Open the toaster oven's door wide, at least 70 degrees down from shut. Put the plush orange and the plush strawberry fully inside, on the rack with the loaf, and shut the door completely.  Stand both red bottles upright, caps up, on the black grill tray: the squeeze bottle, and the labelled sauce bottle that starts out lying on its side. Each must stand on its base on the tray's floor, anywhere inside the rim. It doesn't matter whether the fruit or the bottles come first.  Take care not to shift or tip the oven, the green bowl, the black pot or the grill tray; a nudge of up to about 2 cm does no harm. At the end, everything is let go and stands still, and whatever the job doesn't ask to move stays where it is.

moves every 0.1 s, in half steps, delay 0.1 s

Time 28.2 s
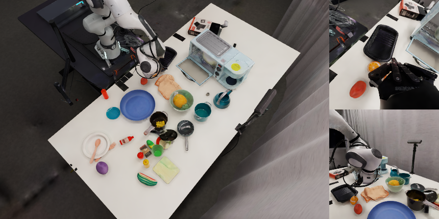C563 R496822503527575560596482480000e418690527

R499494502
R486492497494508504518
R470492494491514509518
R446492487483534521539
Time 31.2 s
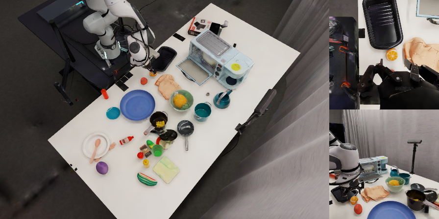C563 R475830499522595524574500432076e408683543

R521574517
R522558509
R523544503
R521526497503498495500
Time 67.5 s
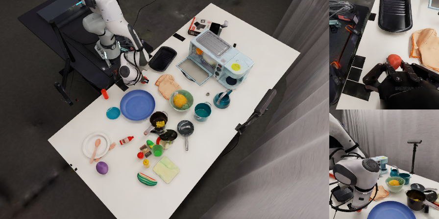C563 R464836485525586545588499452039e413689525

R586446524509486482490
R608446533513484473490
R624446539518480464490
R626448538519478458490
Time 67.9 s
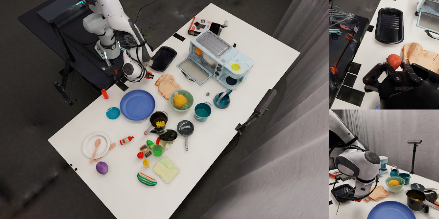C563 R473829489529582549590495456039e412688529

R629452537519476456490
R630458535519476456490
R634466535520476454490
R636472536520478454490
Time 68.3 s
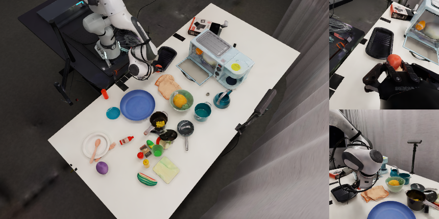C563 R492817498540568561591478465039e414689528

R639478535522480455490
R641484536522482455490
R642490538523484453490
R643496539523486453490
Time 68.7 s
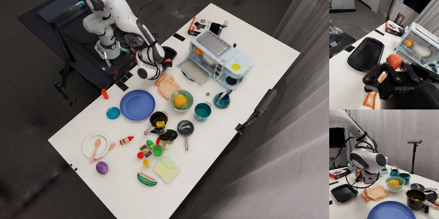C563 R511811506547552571588462470039e420693523

R643506544523486453490
R645514545523488453490
R642526547520488454490
R638536550519490456490
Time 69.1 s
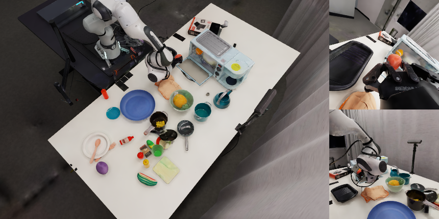C563 R529808516551533579580447471039e428701516

R623540549517492466490
R611542546512496475490
R592532539508498484490
R580522533504500488490
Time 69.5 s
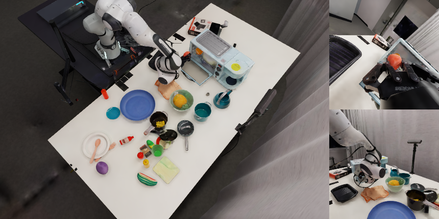C563 R543812524551521583573439471039e436711511

R564516520502502492490
R551514510500504496490
R538516499500504496490
R529518492
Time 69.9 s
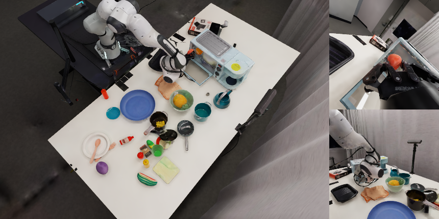C563 R551813531550517585572437470039e441715511

R524518487
R522518486
R521516488
R521516488
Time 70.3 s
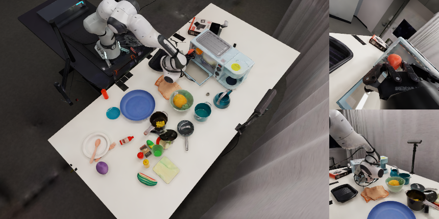C563 R552813531550517585571436470039e442716510

R519514489
R512510493
R507506495
R502500496
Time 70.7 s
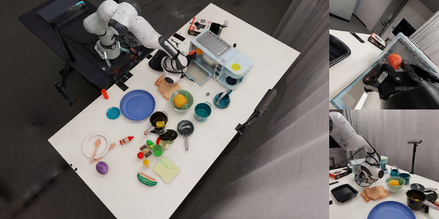C563 R554815530552517584570436469039e442718509

R499496497
R496496498
R497496501
R496498503
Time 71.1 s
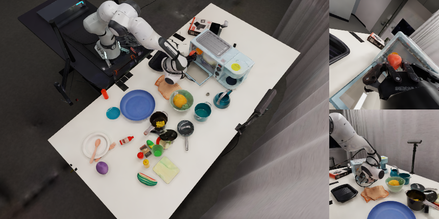C563 R555815530552516584570435469039e442719509

R496498503
R496498503
R496498503
R496498503
R496498503
R510498516
R523498531
R537500547
R549504555
R553508555
